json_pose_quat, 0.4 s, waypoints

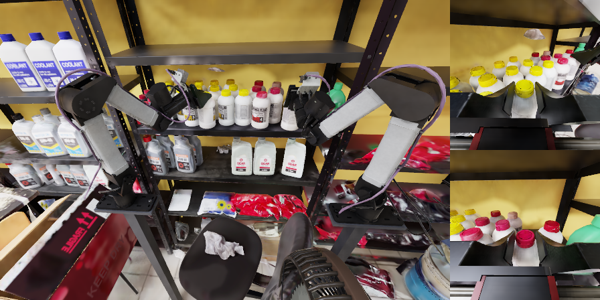R 375 -214 156, 94 1 35, 1 -100 -1, 47. L 374 158 156, 71 -65 29, -67 -74 -2, 47. Camera -416 -8 443, 80 9 -59, 9 -100 -3
{"right": {"position": [0.375, -0.214, 0.156], "rotation": [0.008, -0.571, 0.001, -0.821], "gripper": 0.047}, "left": {"position": [0.374, 0.158, 0.156], "rotation": [0.281, 0.554, -0.222, 0.752], "gripper": 0.047}}

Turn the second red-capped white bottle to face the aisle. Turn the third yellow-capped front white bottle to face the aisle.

{"right": {"position": [0.371, -0.216, 0.152], "rotation": [0.006, -0.578, 0.000, -0.816], "gripper": 0.036}, "left": {"position": [0.368, 0.155, 0.153], "rotation": [0.291, 0.560, -0.224, 0.743], "gripper": 0.036}}
